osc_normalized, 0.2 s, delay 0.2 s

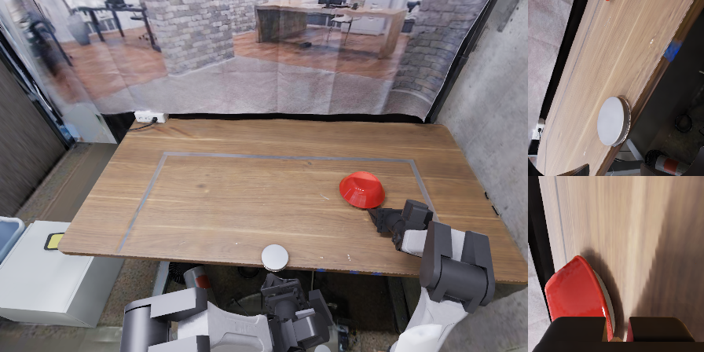R 497 -306 23, 83 4 -56, -56 -1 -83, 0. L 217 18 48, 91 -6 -41, -39 -43 -81, 56. Camera -59 23 824, 65 4 -75, 6 -100 -1

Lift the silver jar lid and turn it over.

[0.000, 0.000, 0.000, 0.000, 0.000, 0.000, 1.00, 0.003, -0.003, -0.067, 0.190, -0.110, -0.028, -0.50]
